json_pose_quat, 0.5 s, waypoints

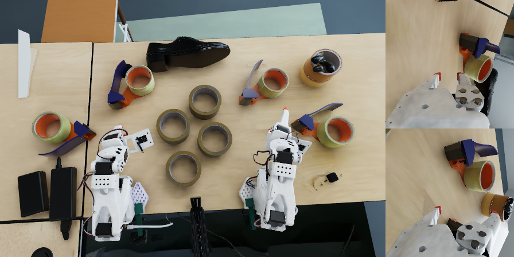R 167 -236 86, 63 -20 -75, 66 -39 65, 69. L 171 194 89, 67 -1 -75, 74 17 66, 24. Camera 6 14 696, 26 -3 -96, -5 -100 2
{"right": {"position": [0.167, -0.236, 0.086], "rotation": [0.266, 0.801, 0.486, 0.230], "gripper": 0.069}, "left": {"position": [0.171, 0.194, 0.089], "rotation": [0.274, 0.603, 0.714, 0.228], "gripper": 0.024}}

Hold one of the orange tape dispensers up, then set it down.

{"right": {"position": [0.176, -0.259, 0.093], "rotation": [0.201, 0.917, 0.244, 0.242], "gripper": 0.068}, "left": {"position": [0.186, 0.171, 0.110], "rotation": [0.299, 0.486, 0.810, 0.134], "gripper": 0.022}}
